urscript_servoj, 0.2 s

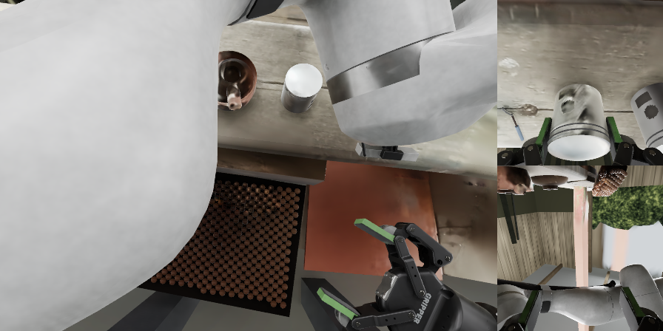R joints 22 7 -23 -174 120 88 4, 337 -125 496, 51 86 0, -86 51 0, 91. L joints -24 71 -43 -56 64 122 113, 613 -220 367, 33 -2 -95, 4 100 -1, 68. Camera 384 -21 800, 19 3 -98, 4 -100 -2
servoj([0.3884, 0.1143, -0.3978, -3.0287, 2.0963, 1.5371, 0.0626]) # right
rq_move(0) # right
servoj([-0.4133, 1.2446, -0.7515, -0.9765, 1.1168, 2.1277, 1.9771]) # left
rq_move(65) # left

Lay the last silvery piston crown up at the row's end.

servoj([-0.4257, 1.2692, -0.7412, -0.9441, 1.1187, 2.1414, 2.0293]) # left
rq_move(179) # left
